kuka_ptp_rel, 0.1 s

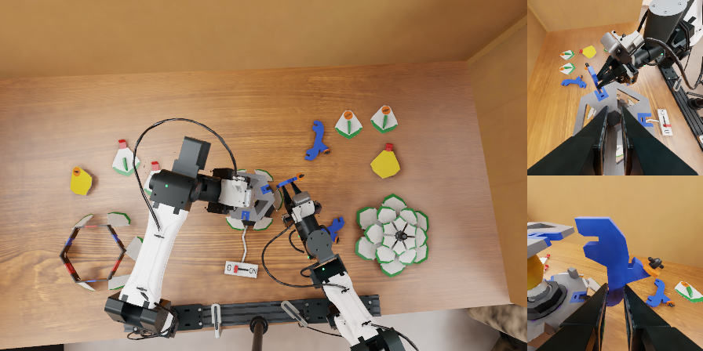R joints 23 78 20 46 1 0, 355 -109 165, 92 34 -19, 35 -94 1, 19. L joints -20 111 109 -78 50 76, 331 -4 252, -13 -76 -64, -98 17 0, 16. Camera 271 -28 1115, 12 -2 -99, -4 -100 1

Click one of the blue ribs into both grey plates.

R: GRIP(0.0)
L: PTP_REL {A1 -0.06, A2 -1.48, A3 -2.42, A4 2.86, A5 -0.37, A6 -2.84}
L: GRIP(0.0)
